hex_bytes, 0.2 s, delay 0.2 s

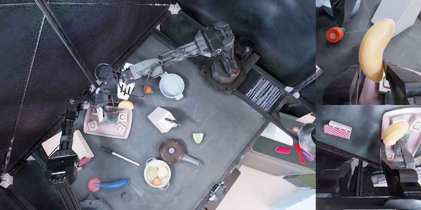R -164 1130 407, -36 93 7, -20 -1 -98, 46. L -180 1209 352, 87 48 13, 16 -3 -99, 29. Camera 1301, -1 96 28, 100 1 0

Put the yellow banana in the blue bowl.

8008008008008008003568227FD87F7B989D82DD13
